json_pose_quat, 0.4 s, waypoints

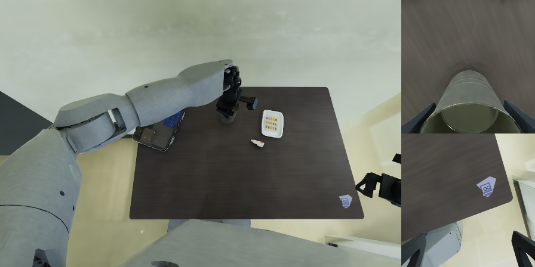R 279 -448 205, 9 -2 -100, -25 -97 0, 89. L 560 -4 99, -7 -19 -98, -96 29 1, 69. Base. Head 8 69. Camera 153 67 826, 37 5 -93, 13 -99 0
{"right": {"position": [0.279, -0.448, 0.205], "rotation": [0.006, 0.991, -0.128, 0.044], "gripper": 0.089}, "left": {"position": [0.560, -0.004, 0.099], "rotation": [0.086, 0.591, -0.800, 0.056], "gripper": 0.069}, "base": [0.000, 0.000, 0.000], "head": [0.136, 1.197]}

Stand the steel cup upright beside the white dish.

{"right": {"position": [0.279, -0.449, 0.206], "rotation": [0.006, 0.991, -0.127, 0.045]}, "left": {"position": [0.572, -0.006, 0.081], "rotation": [0.090, 0.591, -0.799, 0.062], "gripper": 0.063}, "base": [0.000, 0.000, -0.001]}
